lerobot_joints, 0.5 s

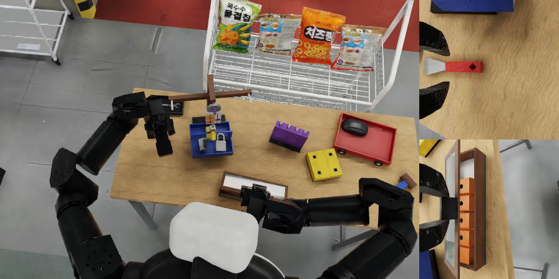R joints 99 -130 -65 -139 58 21 83, 347 -126 88, 43 -7 -90, 15 99 0, 36. L joints -61 36 -59 -69 -42 -43 -80, 533 221 64, 13 4 -99, -31 95 0, 47. Camera -8 16 1328, 39 2 -92, 9 -100 2
{"right_j1.pos": 99.2, "right_j2.pos": -130.1, "right_j3.pos": -64.9, "right_j4.pos": -138.6, "right_j5.pos": 58.2, "right_j6.pos": 20.6, "right_j7.pos": 82.6, "right_grip.pos": 38, "left_j1.pos": -61.4, "left_j2.pos": 35.7, "left_j3.pos": -59.2, "left_j4.pos": -69.0, "left_j5.pos": -41.7, "left_j6.pos": -42.9, "left_j7.pos": -80.5, "left_grip.pos": 50}

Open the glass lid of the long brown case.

{"right_j1.pos": 93.5, "right_j2.pos": -128.6, "right_j3.pos": -70.0, "right_j4.pos": -133.3, "right_j5.pos": 42.8, "right_j6.pos": 11.2, "right_j7.pos": 77.3, "right_grip.pos": 32, "left_j1.pos": -61.4, "left_j2.pos": 35.7, "left_j3.pos": -59.2, "left_j4.pos": -69.0, "left_j5.pos": -41.7, "left_j6.pos": -42.9, "left_j7.pos": -80.5, "left_grip.pos": 51}
